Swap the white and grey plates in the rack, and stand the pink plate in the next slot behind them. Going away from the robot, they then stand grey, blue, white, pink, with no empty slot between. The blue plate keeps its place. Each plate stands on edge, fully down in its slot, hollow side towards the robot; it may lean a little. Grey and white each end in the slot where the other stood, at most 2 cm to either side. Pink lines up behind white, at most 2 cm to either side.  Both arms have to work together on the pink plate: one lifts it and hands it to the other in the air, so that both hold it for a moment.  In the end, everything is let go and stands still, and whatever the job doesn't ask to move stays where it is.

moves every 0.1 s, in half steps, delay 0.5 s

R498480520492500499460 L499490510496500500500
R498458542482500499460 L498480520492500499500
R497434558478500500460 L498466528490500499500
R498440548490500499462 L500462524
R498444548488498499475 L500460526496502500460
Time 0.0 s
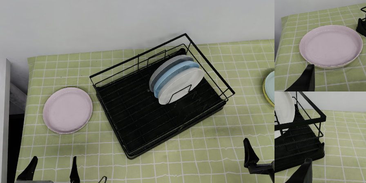C565 R589643281498531595599490506100 L444650270495534594599511502101

R496444554482498499490 L500460528494502500460
R497436560478498498500 L501456532492502499460
R491440559479492490500 L499448538490502499464
R485446559479486482500 L498444544488500499476
R478458552482476474500 L500446548484502499491
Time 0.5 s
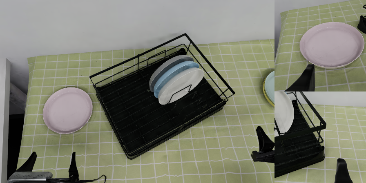C565 R589637288498543590599490507035 L443649272494541591599511502094

R472466546487470469500 L500452546482502499500
R468474544489464467500 L504460545480502500500
R464478543491464469500 L508464543480504500500
R460478543493462469500 L513472541480504502500
R460480543492462471500 L515478541480506504500
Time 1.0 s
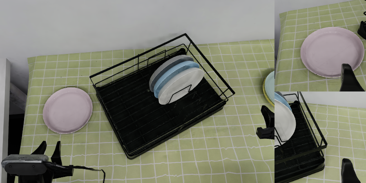C565 R587625299496555583598487514030 L443641279495549587599510500031

R458482543494460471486 L520484544481506506500
R456484543494460471486 L524486546481508508500
R454484542496458474492 L528488550483506511500
R454486542496460474500 L532490553485506513500
R452490542496458476500 L534490555487504515484
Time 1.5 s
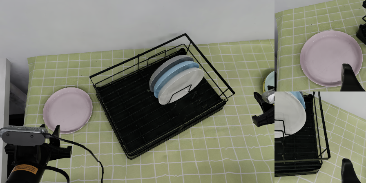C565 R581621307490563577587468538030 L444634288496560580599512496031

R450490540498458476500 L536490555489504515484
R449492540500458478500 L536490553493502515491
R449494540500456478500 L538492553495502516500
R449496540500456478500 L540490551497502516500
R447498538500456480500 L542490552499502514500
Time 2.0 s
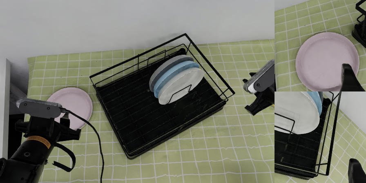C565 R572619315482569570565455561017 L450632297496569572598518488027

R445500536502456480500 L544490550501500514500
R445502536503456482500 L546492548501500514500
R443504533503454482500 L548492546503500514500
R443504533503454484500 L548492544505498514500
R441506531505454484500 L551490542507498513500
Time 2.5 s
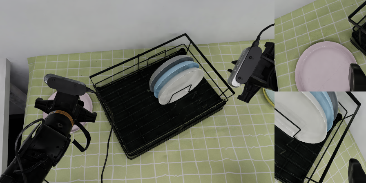C565 R563618323473573563536447577017 L457632308490573568594528483015

R441508529505454484500 L551490542509498511500
R442512527507456487500 L553490539509500511500
R448514526505460488500 L549490534509500509500
R460512519505470492500 L538490525507498507500
R471516514502482496500 L527490518508498505500
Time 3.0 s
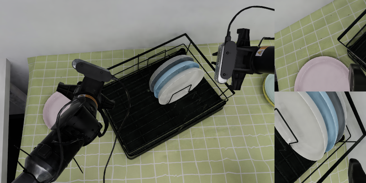C565 R553619330464576555503442582017 L467632317485571568590538481015

R479520512500492500500 L521490514506498504500
R481520512 L517492511506498504500
R485518515502498502500 L515492509506498502500
R487516513 L513492509504496502500
R487518511 L513492509
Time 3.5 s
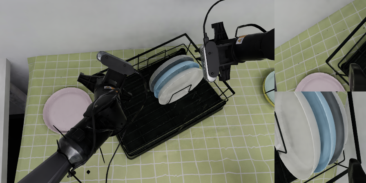C565 R544622335457577547477440577017 L477632324482567572587545481015

R487522509 L513492509504498502500
R489522509 L511492507
R491518507498498500500 L509492507
R494514505 L506492504
R494510503 L504492504
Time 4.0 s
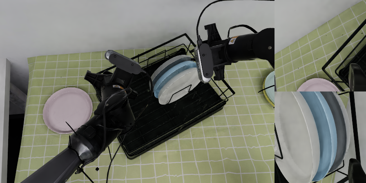C565 R541625336456577547474439575017 L481632325480565573586547481015

R496506504 L502492502
R496504504 L502492502
R496504504 L502492502
R496502504 L502492502
L500496502
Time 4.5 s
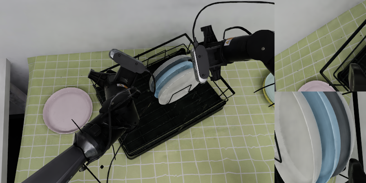C565 R540628337456577546473440575017 L483632326480564574586548481015

R498496502
R500496502
R500496502
R500496502
hold
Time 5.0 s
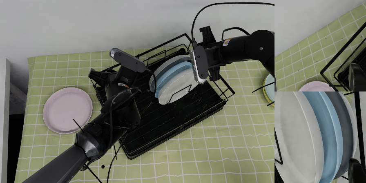C565 R540629337456577545473440576017 L483631327480564574586548482015

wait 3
R492512505
R481526510502498502500
R475536516
R474542518
R483536511
R487534509
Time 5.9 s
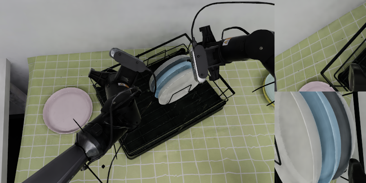C565 R539628338455577546473440575017 L483631327479564574586548483015

R489530509
R489528509
R489528509
R489520509
R489514509
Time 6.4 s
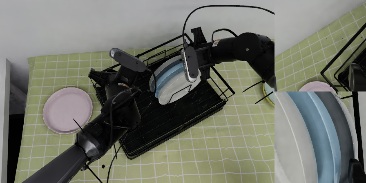C565 R535633341454576547474438574017 L483631327479564574586548483015

R491512507
R491512507
R491510509
R494508505
R496506502
